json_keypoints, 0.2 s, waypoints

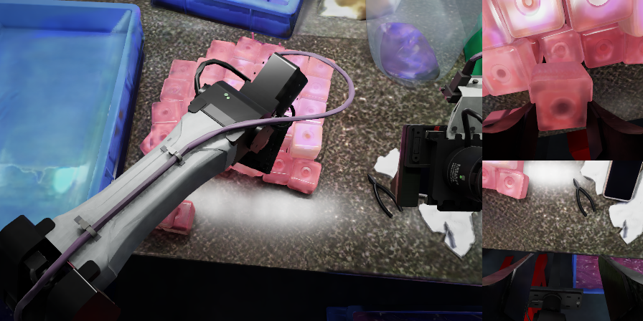R 280 -259 250, 51 2 -86, 5 -100 0, 72. L 360 -8 131, 39 -9 -92, -34 -94 -5, 47. Camera 111 -11 705, 38 2 -92, 6 -100 0
{"right": {"points": [218.4, -261.6, 353.1, 278.0, -212.5, 250.3, 282.3, -304.9, 250.3]}, "left": {"points": [313.7, 2.1, 241.1, 349.3, -39.8, 129.3, 371.7, 22.9, 132.8]}}

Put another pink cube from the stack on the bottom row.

{"right": {"points": [218.4, -261.6, 353.1, 278.0, -212.6, 250.3, 282.4, -304.6, 250.2]}, "left": {"points": [299.3, 16.8, 227.0, 324.1, -28.0, 115.0, 355.7, 17.6, 117.5]}}
